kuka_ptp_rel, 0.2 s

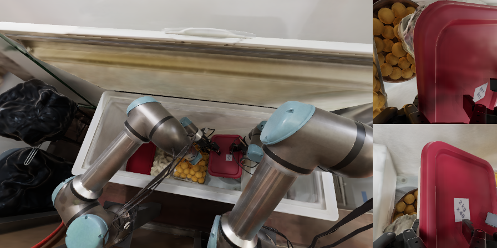R joints 72 -42 123 -153 -81 -20, 428 -249 414, -24 25 -94, 2 97 25, 68. L joints 52 -16 98 -182 -141 -212, 420 -124 376, -39 -68 -62, 1 -67 74, 69. Camera 182 -47 1456, 36 12 -92, 15 -99 -7

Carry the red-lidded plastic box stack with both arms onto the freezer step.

R: PTP_REL {A1 -0.96, A2 0.02, A3 -0.15, A4 0.13, A5 -0.67, A6 -0.78}
R: GRIP(30.6)
L: PTP_REL {A1 -0.79, A2 0.69, A3 -1.12, A4 -0.91, A5 -0.08, A6 -1.43}
L: GRIP(29.4)
